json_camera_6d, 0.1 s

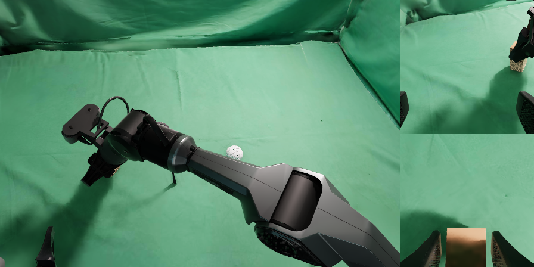R -207 53 627, -47 25 84, 51 -70 49, 43. L -297 164 451, -14 -61 78, 98 4 21, 100. Camera 594, 0 -58 -82
{"right": {"position": [-0.207, 0.053, 0.627], "rotation": [-0.719, -0.664, -0.205, 0.509, -0.704, 0.495], "gripper": 0.043}, "left": {"position": [-0.297, 0.164, 0.451], "rotation": [0.162, -0.791, -0.590, 0.977, 0.044, 0.210], "gripper": 0.100}}

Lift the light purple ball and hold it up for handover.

{"right": {"position": [-0.207, 0.053, 0.627], "rotation": [-0.719, -0.664, -0.205, 0.509, -0.704, 0.495], "gripper": 0.045}, "left": {"position": [-0.297, 0.164, 0.451], "rotation": [0.162, -0.790, -0.591, 0.977, 0.044, 0.209], "gripper": 0.100}}
